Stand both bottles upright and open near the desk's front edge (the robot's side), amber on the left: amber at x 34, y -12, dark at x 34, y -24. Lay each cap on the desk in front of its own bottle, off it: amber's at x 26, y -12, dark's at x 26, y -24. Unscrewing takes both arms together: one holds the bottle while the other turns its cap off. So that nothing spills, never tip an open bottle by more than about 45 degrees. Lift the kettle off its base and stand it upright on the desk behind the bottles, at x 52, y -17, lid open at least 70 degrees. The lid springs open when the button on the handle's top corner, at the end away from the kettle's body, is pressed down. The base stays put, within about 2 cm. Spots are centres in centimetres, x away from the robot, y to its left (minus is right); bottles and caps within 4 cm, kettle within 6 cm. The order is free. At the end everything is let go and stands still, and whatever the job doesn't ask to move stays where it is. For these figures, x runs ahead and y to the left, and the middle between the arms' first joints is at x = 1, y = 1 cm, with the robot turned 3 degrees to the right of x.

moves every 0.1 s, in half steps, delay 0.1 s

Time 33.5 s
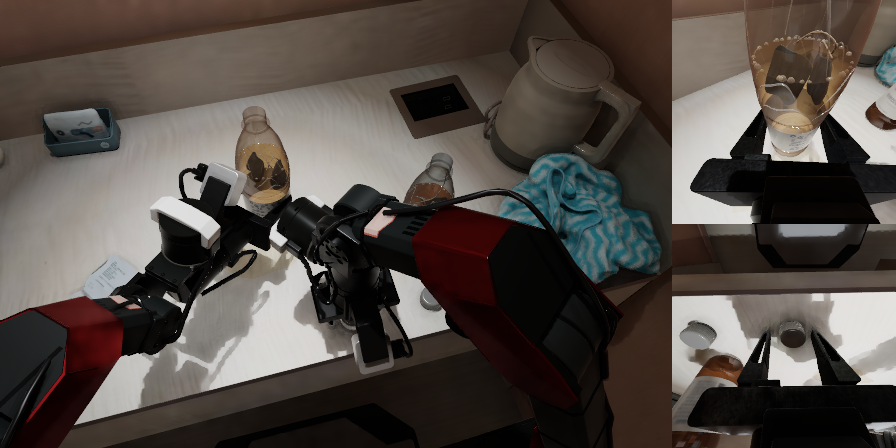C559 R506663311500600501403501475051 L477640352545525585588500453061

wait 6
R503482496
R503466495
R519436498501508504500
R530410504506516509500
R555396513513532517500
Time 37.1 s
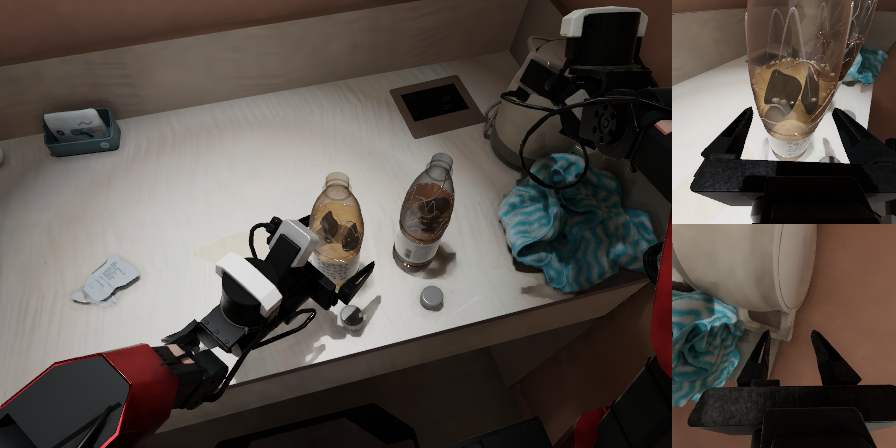C559 R591615371553551567531414541051 L503644332564523573575500434100

L496508499
hold
hold
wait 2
R509508506 L492496490
R520514514500502500500 L482490478
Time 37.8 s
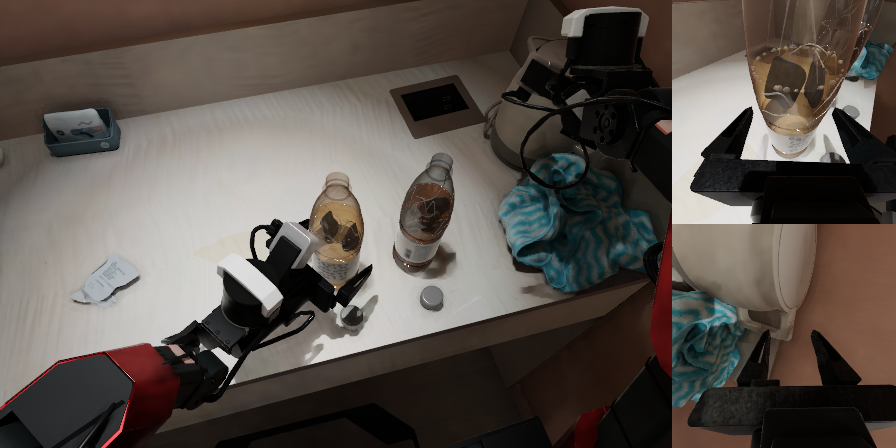C559 R591614372554551567532414539051 L502645331564525573575500434100

R533528527498504500500 L464480456
R542540537 L451470441
R544546544 L442468433
R540544547 L442470433
R526536544 L456476446
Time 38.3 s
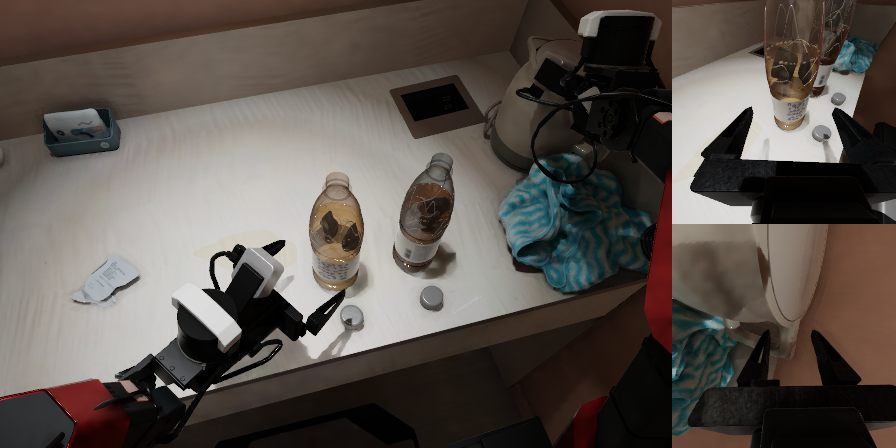C559 R600622380555551566533414539051 L491640318564525573576499434100

R514528542 L467482461
R505516525498500500460 L484490480
R502508513500500500460 L493496493
R497504504500500500462
R498498502500500498473
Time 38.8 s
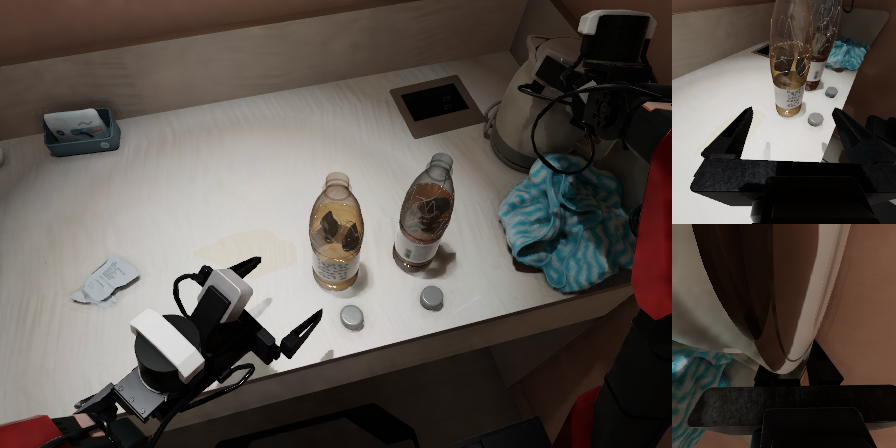C559 R602626385555552566534415539027 L487638313564525573576499435100

R498498500500500498473
R500498500500500498473
R500482500
R500466500
R501438496
R499410494
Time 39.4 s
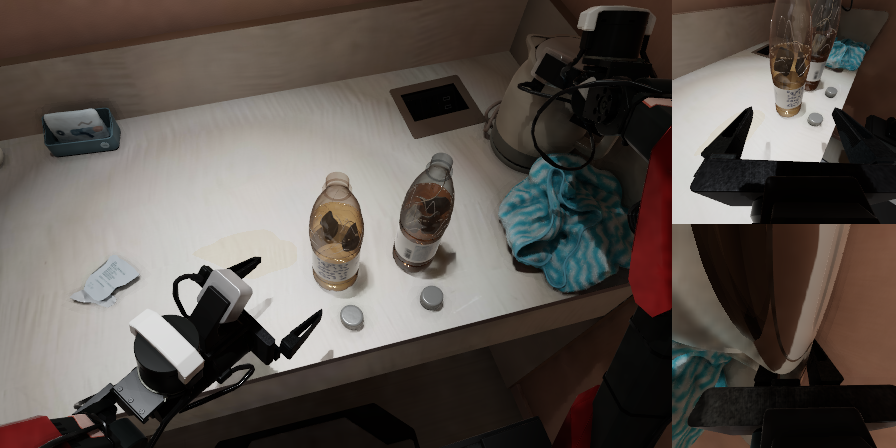C559 R602625385555555563533416543027 L487638313564524573576499434100

R498404498508500500490
R499404504516500501490
R499422506518500502490
R497444504516500501490
R498458502514500501490
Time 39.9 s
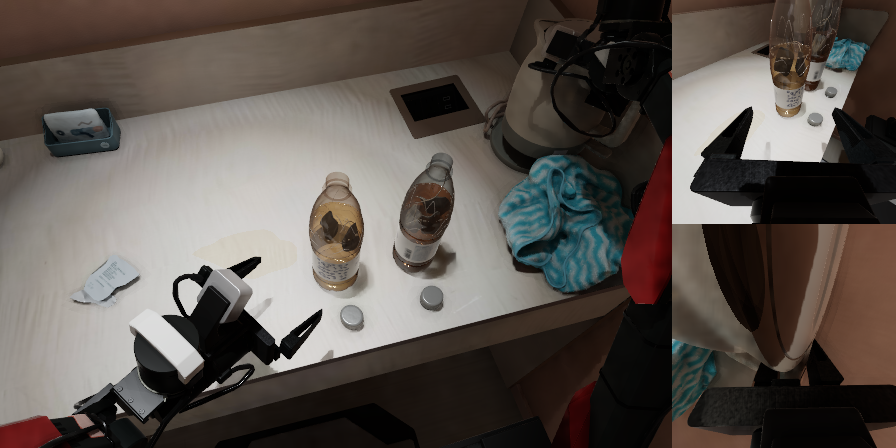C559 R603616384555556562532418547027 L487638313564524573575499434100

R498460502514500501490
R498456500516500501490
R498454500516500501490
R498458500514500501490
R498468500510502500490
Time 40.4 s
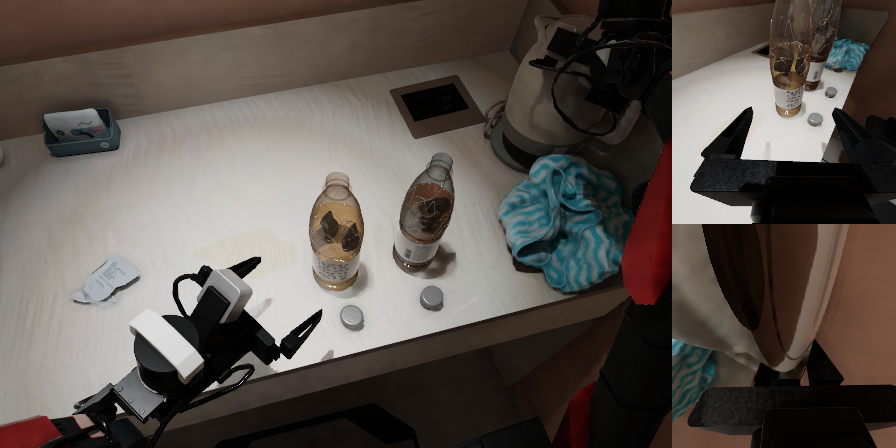C559 R602613384555554563532416544027 L487638313564524573575499434100

R500482500506502501490
R500496500
hold
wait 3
R482500500500490500490
R463500503500478500490
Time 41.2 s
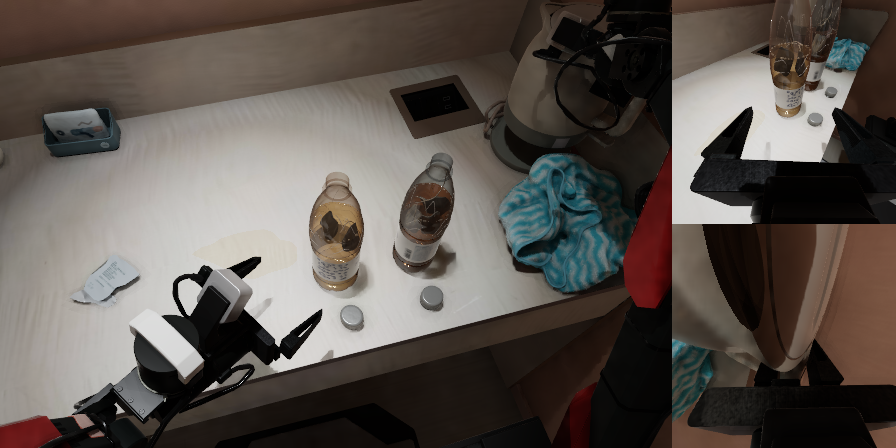C559 R602611384554553565532415542027 L487638313564524573575499434100

R424498503500458500490
R395494503502444498490
R382492501504438501490
R382492499504438501490
R386496500504438501490
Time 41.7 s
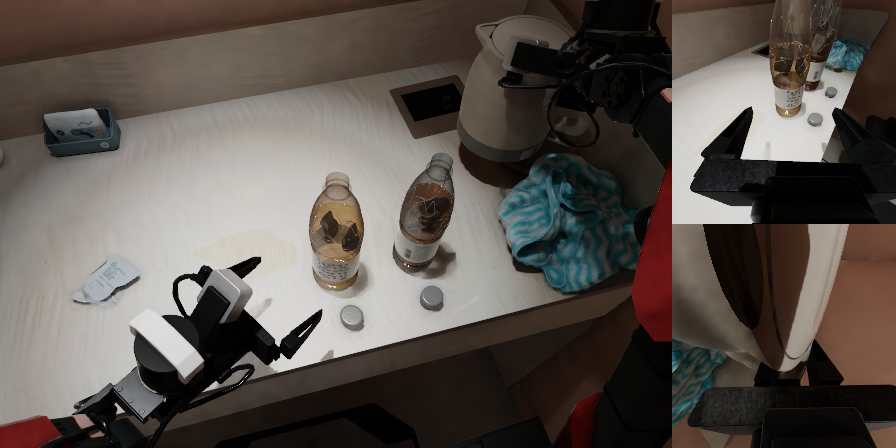C559 R578612386519554582510416553027 L487638313564524573575499434100

R387500502502438500490
R382510507502448500490
R380516511502456500490
R373526515500456500490
R371536515498456500490
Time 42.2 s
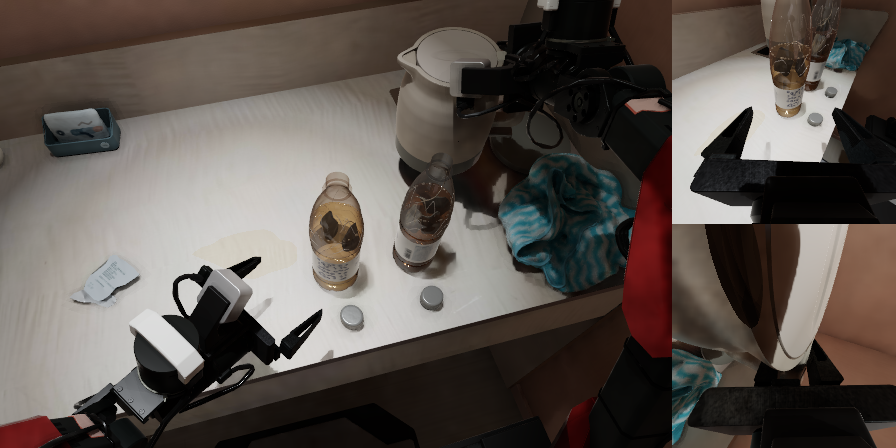C559 R549613387481552583487415551027 L487638313564524573575499434100

R373538515498458500490
R373536515498458500490
R373536515498454500490
R375542514498452500490
R408556512496470499490
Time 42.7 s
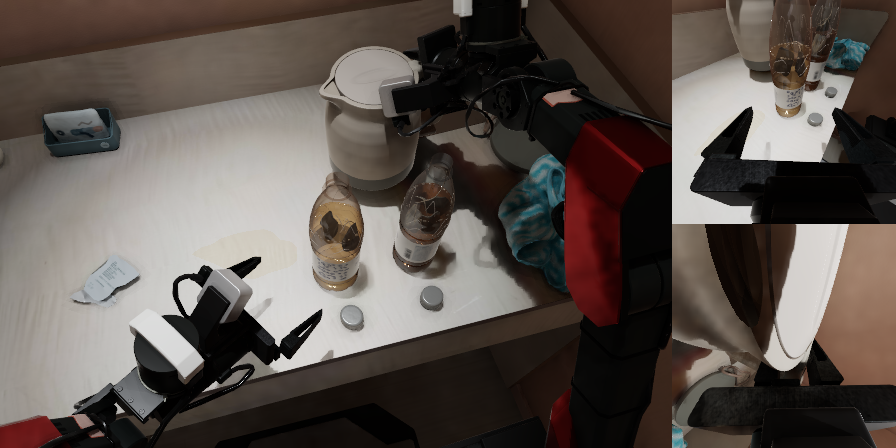C559 R519619389452551571470414541027 L487638313564524573575499434100

R435568509496490499490
R467562504
R484550501
R494528499
R498514500
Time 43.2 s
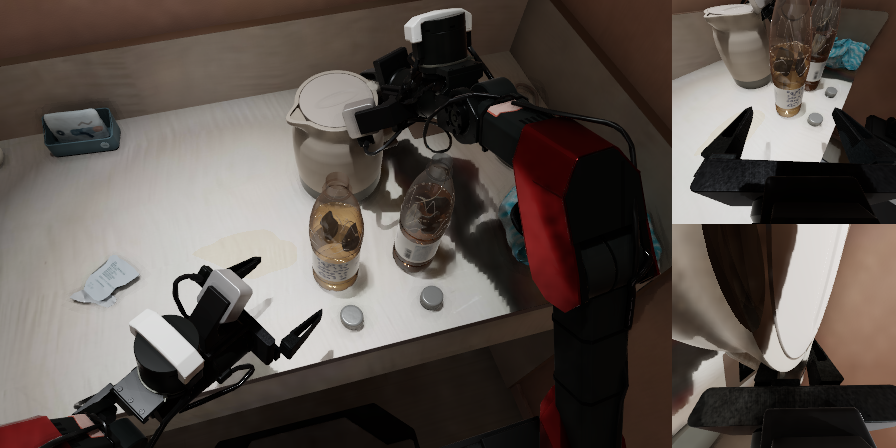C559 R511629391449551569469414540027 L487638313564524573575499434100

R500514498496498499518
R500514498496498499518
R498514498496498497516
R499524496493498496500
R501524496493498496500
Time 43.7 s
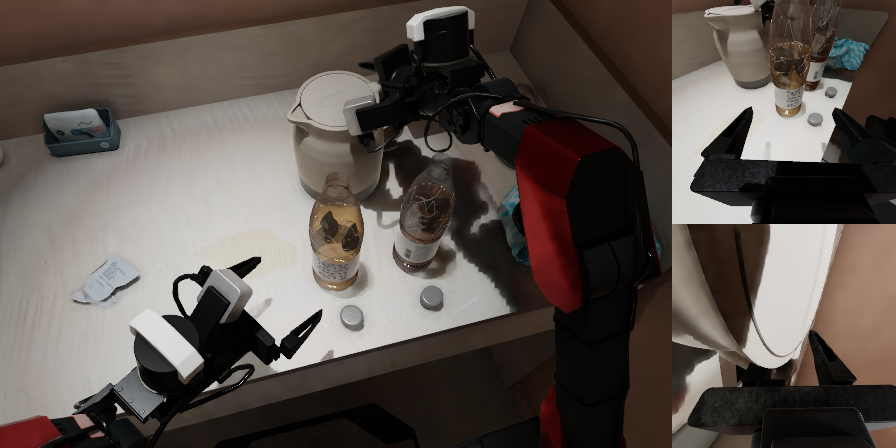C559 R511627391449550570469413540045 L487638313564524573575499434100

R498522498495498497500
R496520497
R505514493
R515508489
R529492475
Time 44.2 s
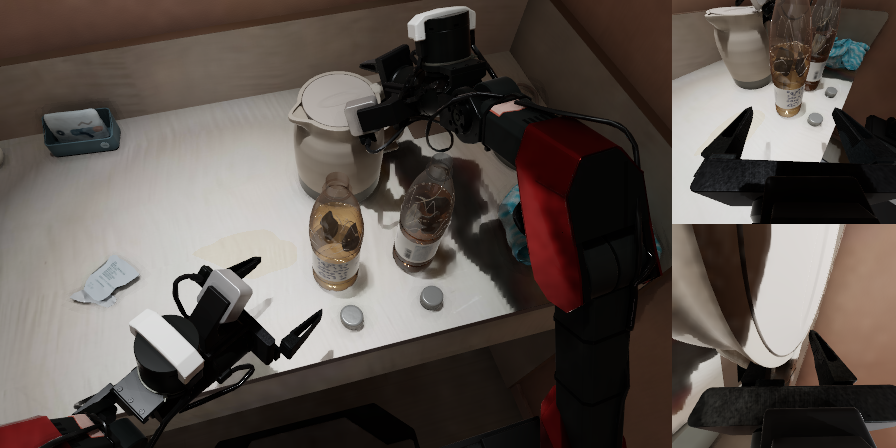C559 R512627390448550569469414540045 L487638313564524573575499434100

R544480464
R554474464
R559472469
R551490488
R538504502
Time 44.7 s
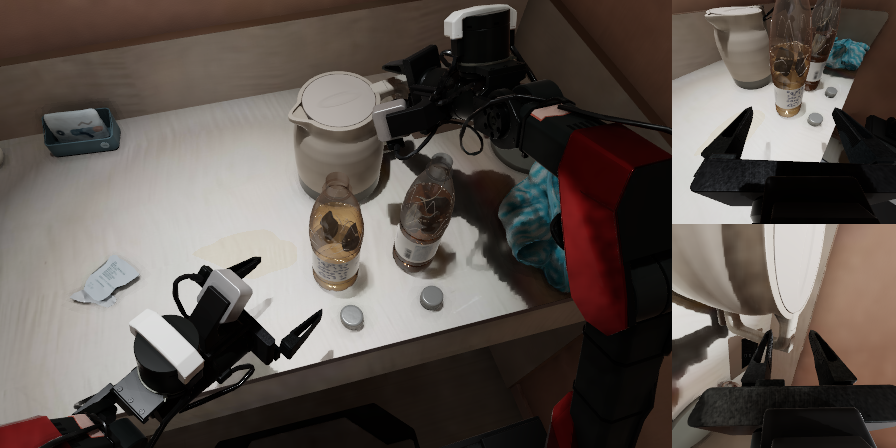C559 R521621384447550569469413539045 L487638313564524573575499434100

R521512506
R512514502
R508516502
R506516501
R508516502
R508516500
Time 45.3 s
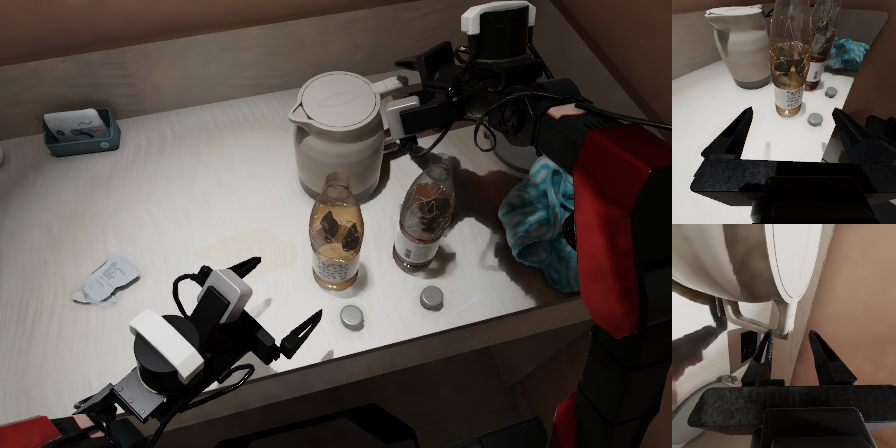C559 R523621384447550569469413539045 L487638313564524573575499434100

R506512501
R502506500
R502504500
hold
hold
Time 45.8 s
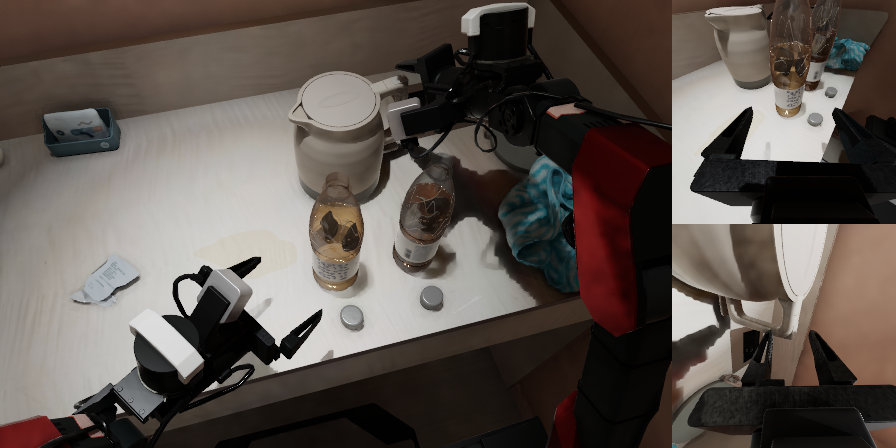C559 R524622384448551569469414540045 L487638313564524573575499434100

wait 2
R502516500
R504532503
R504536503
R502530502
R500526500
R498532498
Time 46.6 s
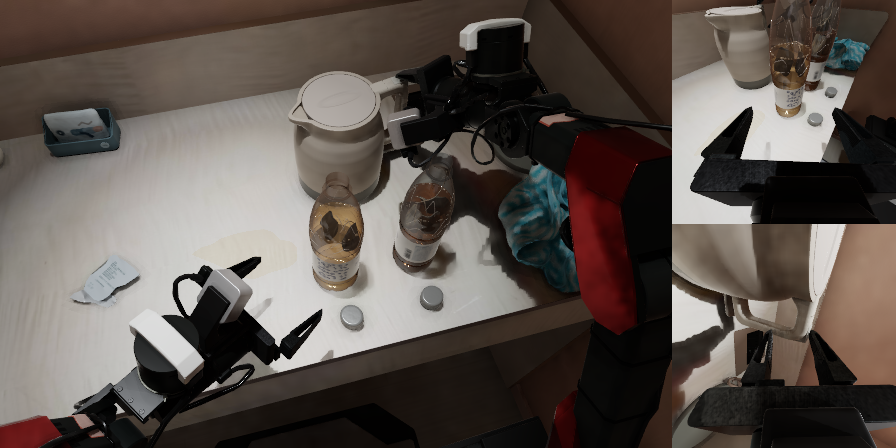C559 R524627385448549570469413538045 L487638313564524573575499434100

R499528496
R501524496
R501524496494500499500
R501524496494500499500
R501510496492500498500
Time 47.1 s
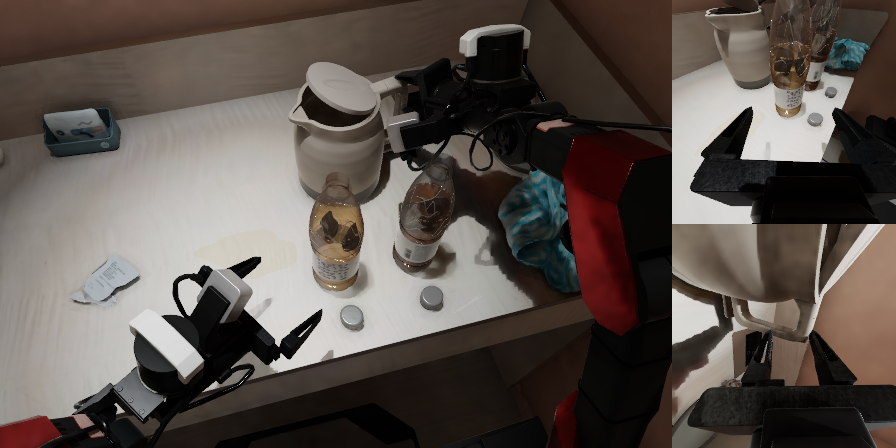C559 R524628385447548570470412537045 L487638313564524573575499434100

R501494496492502498500
R501480496
R500468498
R498474500
R498482502
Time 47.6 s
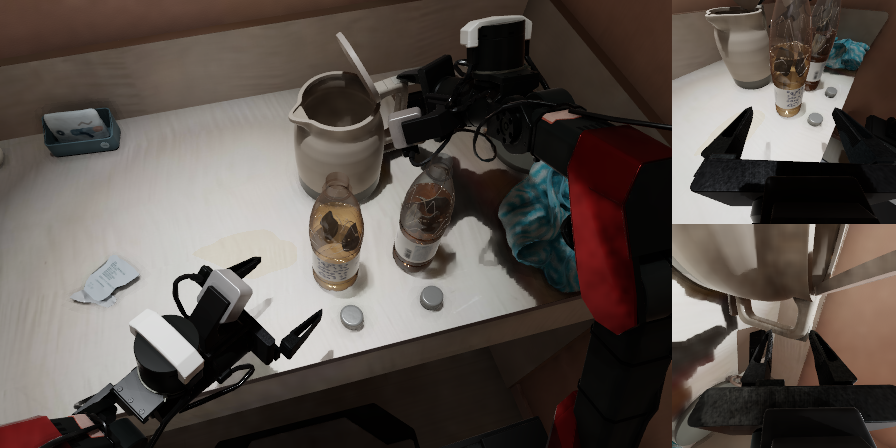C559 R525626384449552568468415542045 L487638313564524573575499434100

R498488502
R498490502
R498490502
R498490502
R498490502
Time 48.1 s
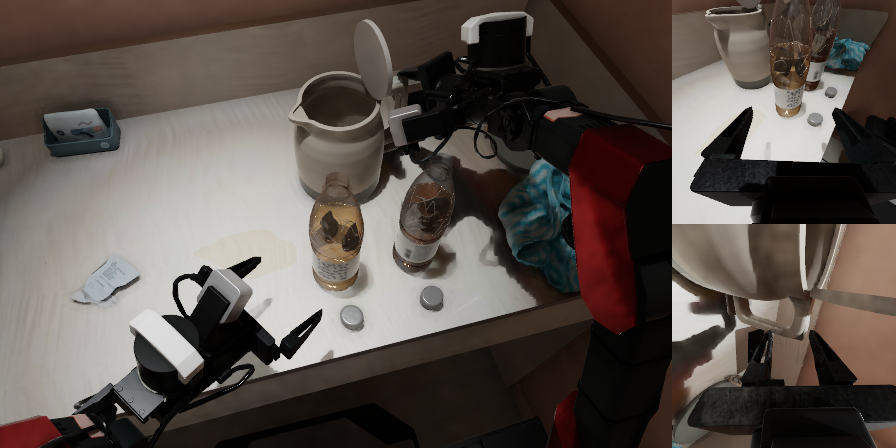C559 R525625385448552568468415541045 L487638313564524573575499434100

R500492500
R500494500
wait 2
R508492500
R516484499
R538464491500500500540
